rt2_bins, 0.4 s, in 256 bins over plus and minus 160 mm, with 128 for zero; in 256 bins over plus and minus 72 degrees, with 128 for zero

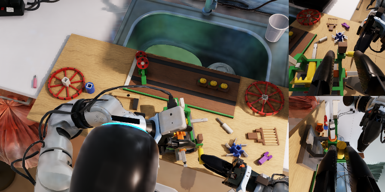R 161 -157 103, 29 96 0, -1 1 100, 13. L 192 -109 159, 21 -85 -49, -97 -25 2, 30. Camera -90 -50 860, 47 8 -88, 16 -99 0

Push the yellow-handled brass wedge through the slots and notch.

0 128 128 128 128 128 128 165 137 140 140 141 119 112 156
